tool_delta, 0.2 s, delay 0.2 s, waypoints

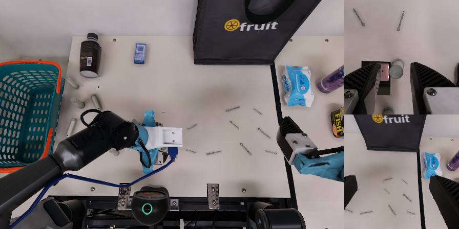R 259 359 90, -1 64 77, 100 -2 3, 96. L -33 619 87, 36 93 0, 0 0 -100, 38. Camera 691, -1 96 29, 100 1 0

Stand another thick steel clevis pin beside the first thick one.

R500500500 L448501444509500483501
